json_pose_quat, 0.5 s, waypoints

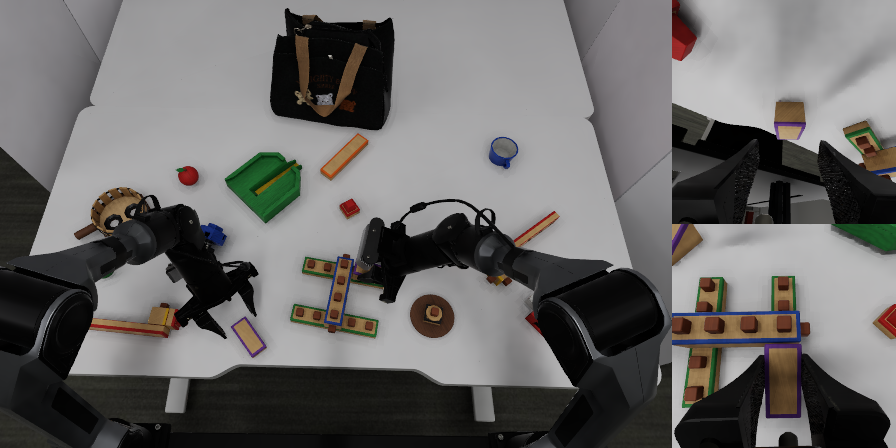R 302 -57 55, 9 57 -81, 98 -17 -2, 31. L 198 168 62, -39 -32 -86, 64 -77 -1, 54. Camera -3 -9 848, 44 1 -90, 3 -100 0
{"right": {"position": [0.302, -0.057, 0.055], "rotation": [0.202, -0.731, -0.611, -0.229], "gripper": 0.031}, "left": {"position": [0.198, 0.168, 0.062], "rotation": [0.086, 0.908, 0.329, -0.246], "gripper": 0.054}}

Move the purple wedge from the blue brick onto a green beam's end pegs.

{"right": {"position": [0.298, -0.059, 0.061], "rotation": [0.197, -0.727, -0.619, -0.222], "gripper": 0.000}, "left": {"position": [0.199, 0.168, 0.062], "rotation": [0.086, 0.908, 0.330, -0.245], "gripper": 0.055}}
